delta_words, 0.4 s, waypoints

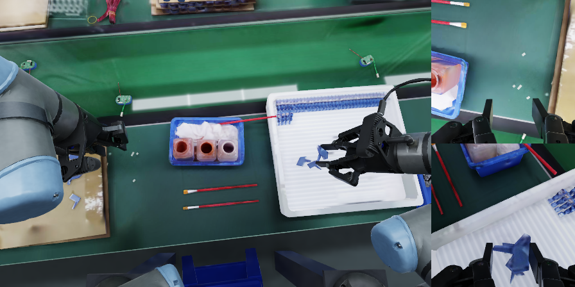R 269 615 148, -52 84 18, 37 3 93, 40. L -224 563 151, 14 99 0, -96 13 -24, 44. Camera 756, 1 96 28, 100 -1 0

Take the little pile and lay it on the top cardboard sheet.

R right 3 up 12 near 9 tipaway 4 ccw 5 tipleft 6 close 40 L right 0
